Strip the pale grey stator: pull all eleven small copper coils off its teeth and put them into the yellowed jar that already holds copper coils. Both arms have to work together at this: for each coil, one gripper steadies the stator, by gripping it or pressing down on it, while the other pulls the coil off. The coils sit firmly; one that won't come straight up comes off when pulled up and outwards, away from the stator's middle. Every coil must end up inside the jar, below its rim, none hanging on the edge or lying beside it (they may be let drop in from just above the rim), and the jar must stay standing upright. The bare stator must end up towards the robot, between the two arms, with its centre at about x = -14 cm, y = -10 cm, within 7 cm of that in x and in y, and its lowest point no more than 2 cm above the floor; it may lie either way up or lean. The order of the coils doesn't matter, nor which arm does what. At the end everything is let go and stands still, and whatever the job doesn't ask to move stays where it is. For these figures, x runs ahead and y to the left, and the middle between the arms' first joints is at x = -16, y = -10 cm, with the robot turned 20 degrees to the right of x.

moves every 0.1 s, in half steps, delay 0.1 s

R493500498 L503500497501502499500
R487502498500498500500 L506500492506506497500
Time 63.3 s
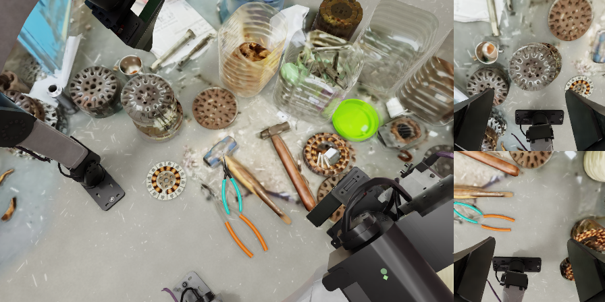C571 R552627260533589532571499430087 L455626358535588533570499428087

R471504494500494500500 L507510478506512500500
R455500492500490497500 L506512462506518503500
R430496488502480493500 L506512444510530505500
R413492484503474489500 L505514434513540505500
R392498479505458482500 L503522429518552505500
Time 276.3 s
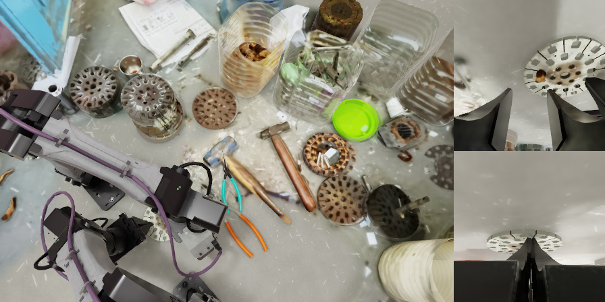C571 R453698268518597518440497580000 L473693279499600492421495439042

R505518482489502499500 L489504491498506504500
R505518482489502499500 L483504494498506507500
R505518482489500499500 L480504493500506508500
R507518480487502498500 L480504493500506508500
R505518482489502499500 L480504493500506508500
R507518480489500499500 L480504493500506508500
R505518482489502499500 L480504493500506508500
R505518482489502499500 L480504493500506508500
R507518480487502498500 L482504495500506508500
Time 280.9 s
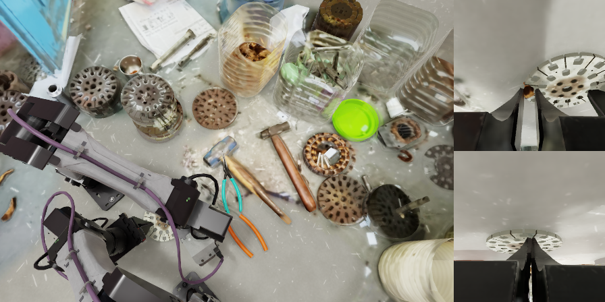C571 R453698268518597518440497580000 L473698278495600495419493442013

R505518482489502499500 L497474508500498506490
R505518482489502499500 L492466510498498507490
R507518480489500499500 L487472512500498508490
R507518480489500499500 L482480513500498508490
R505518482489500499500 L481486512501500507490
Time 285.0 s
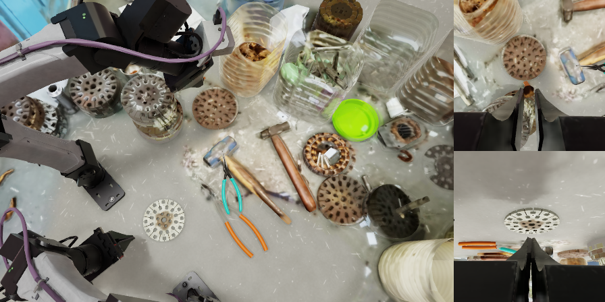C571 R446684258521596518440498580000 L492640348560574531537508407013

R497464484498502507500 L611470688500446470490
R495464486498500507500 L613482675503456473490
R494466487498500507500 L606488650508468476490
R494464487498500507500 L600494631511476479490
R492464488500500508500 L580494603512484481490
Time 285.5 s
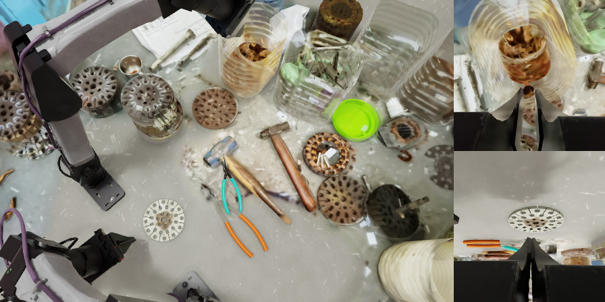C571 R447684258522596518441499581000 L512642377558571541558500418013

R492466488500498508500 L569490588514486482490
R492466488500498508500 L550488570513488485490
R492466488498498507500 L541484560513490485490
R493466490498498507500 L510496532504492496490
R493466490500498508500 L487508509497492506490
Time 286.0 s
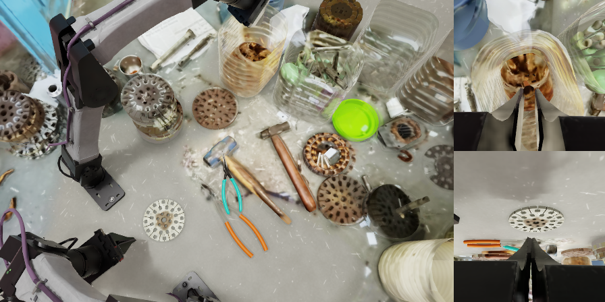C571 R447684258522596518441499581000 L521644385559569543559500419013

R493466490498498507500 L484506506497492506490
R493466490498498507500 L487506509498492504490
R493466490500498508500 L494500514503492500490
R493466490500498508500 L498496518503492497490
R493466490500498508500 L499494520504492496490
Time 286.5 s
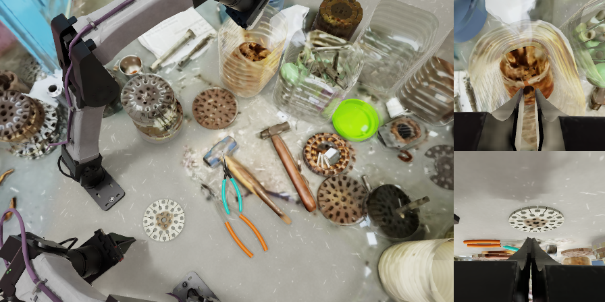C571 R447684258522596518441499581000 L519646383556572541559499419013

R493466490498498507500 L501494518504492496490
R493466490498498507500 L501494518504492496490
R493470490498500507500 L499494520504492496490
R495476491 L501494518504492496490
R495478491 L501494518504492496490
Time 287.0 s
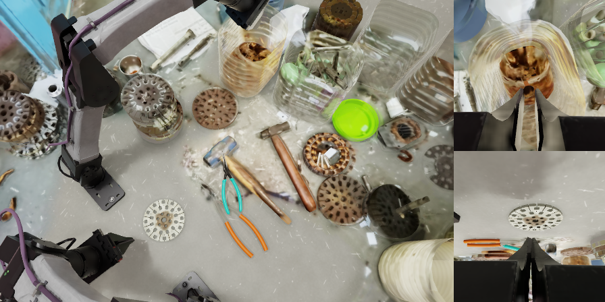C571 R446682258520596518441498581000 L519646383556572540559499419013

R495478491 L499494520504492496490
R495478491 L501494518504492496490
R495478491 L501494518504492496490
R496478493 L499494520504492496490
R496478493 L501494518504492496490
R495482494 L501494518504492496490
R497486494 L499494520504492496490
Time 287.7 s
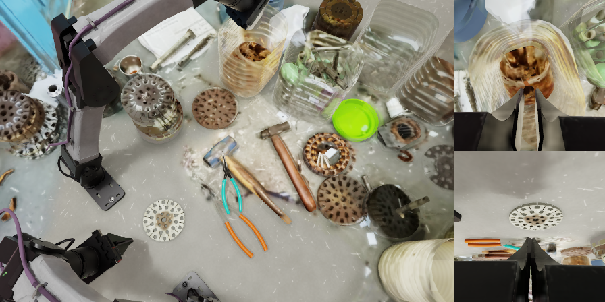C571 R446681257520597517441498581000 L519646383556572540559499419013

R497486494 L501494518504492496490
R496486496 L501494518504492496490
R496486496 L499494520504492496490
R496486496 L499494520504492496490
R496488496 L501494518504492496490
R497488494 L501494518504492496490
R499490496 L499494520504492496490
R499490496 L501494518504492496490
R497492497 L501494518504492496490
R497492497 L501494518504492496490
R497492497 L499494520504492496490
R497492497 L499494520504492496490
R497492497 L501494518504494496490
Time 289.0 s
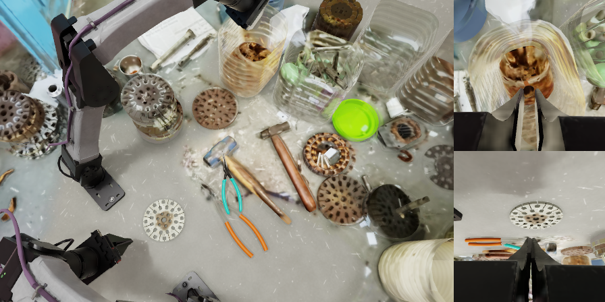C571 R446680257519597517441497581000 L519646383556572540559499419013

R499492499 L501494518506494497490
R500494500 L501494518506494497490
L501494518506494497490
L501494518506494497490
L501494518506494497490
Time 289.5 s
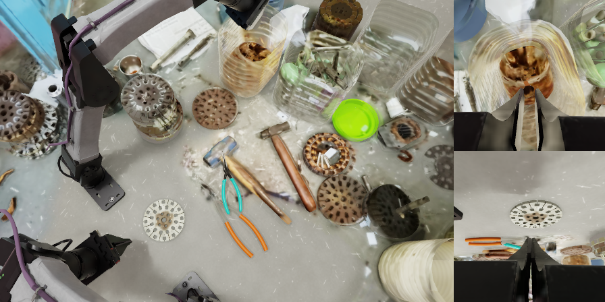C571 R446679257519597517441497581000 L519646383556572541559499420013

L501494518504494496490
L503494516504496496490
L505494512504496496490
L508494509502498496540
L507494507502498496540
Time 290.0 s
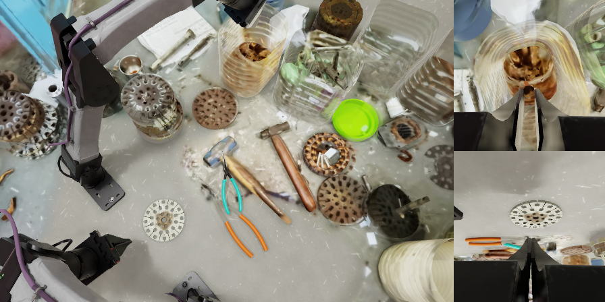C571 R446679257519597517441497581000 L518646385555572543561501421020

L508494506502500496532
L508496506
L508496506
L507496507
L508498506
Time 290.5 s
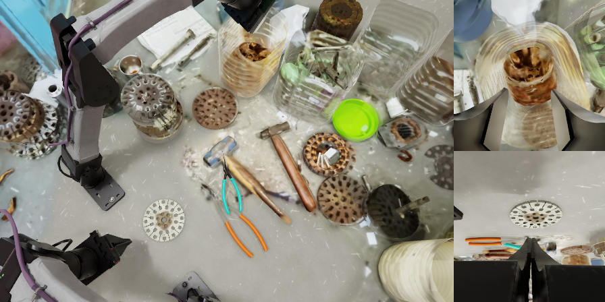C571 R446679257519597517441497581000 L518645385555572543561500421052

L505492506
L504486504
L495472494502500496500
L480466483
L456460464501500499500
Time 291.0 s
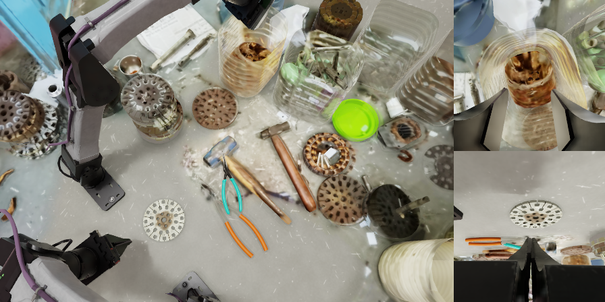C571 R446679257518597517441497581000 L519643385556570544561500421052

L436446447503500494500
L428438441505500493500
L437428449509500489500
L458442465509500489500
L471468477505500493500
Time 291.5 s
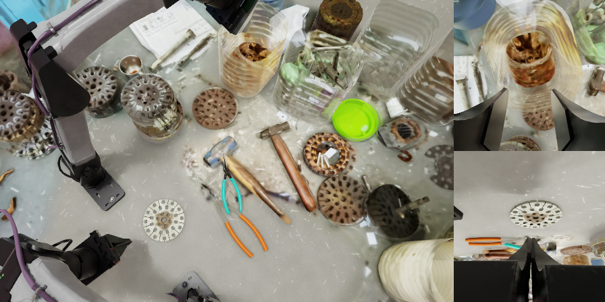C571 R446679257518597517441497581000 L507636376557569544561500421052

L486484488503500494500
L493488493
L495484494503500494500
L496478496505500493500
L496476496505500493500
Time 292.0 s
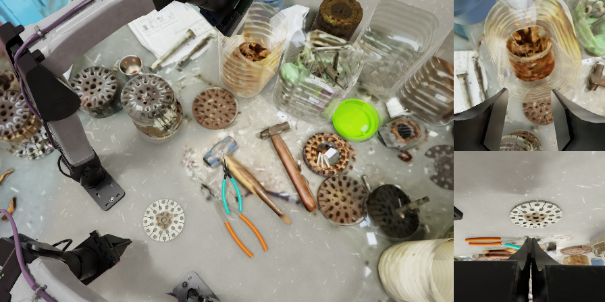C571 R446679257518597517441497581000 L506636375556570544561500421052

L496476496505500493500
L496476496505500493500
L496476496505500493500
L496476496505500493500
L496478496505500493500
L497482497503500494500
L500492500
hold
L503504500
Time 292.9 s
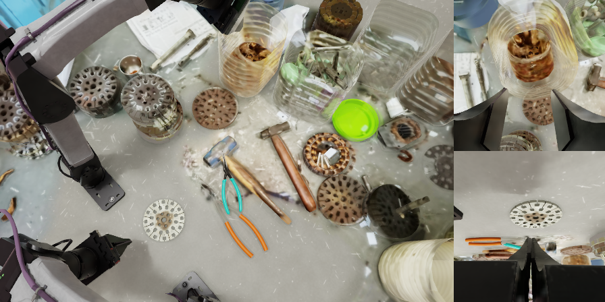C571 R446679257518597517441497581000 L505633374558568545561500421052

L503504500
L503504503
L501504501
L501504501
L503504500
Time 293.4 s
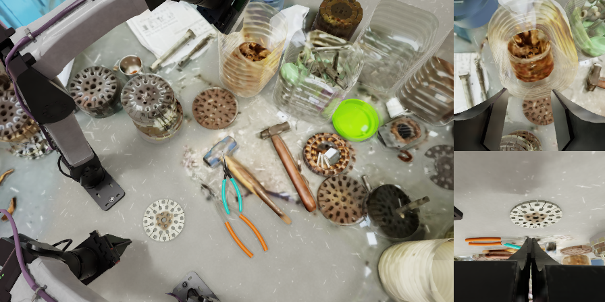C571 R446679257518597517441497581000 L505633374558568545561500421052

L503504500
L501504501
L503504500
L501504501
L501504501
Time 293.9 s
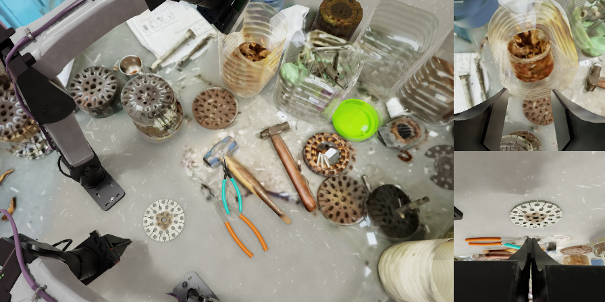C571 R446679257518597517441497581000 L505633374558568545561500421052

L503504500
L501504501
L503504500
L501504501
L503504500
L503504500
L503504500
done
